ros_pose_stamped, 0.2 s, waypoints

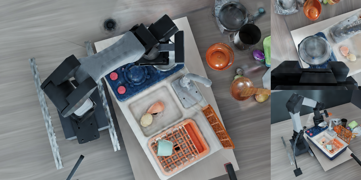R 230 99 138, 19 -3 -98, -30 -95 -2, 31. Camera 126 -181 1525, 4 13 -99, 95 -30 0
pose: {position: {x: 0.2296, y: 0.0992, z: 0.1380}, orientation: {x: 0.984, y: -0.153, z: 0.095, w: 0.003}}
gripper: {position: 0.0310}

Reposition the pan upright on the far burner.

gripper: {position: 0.0266}
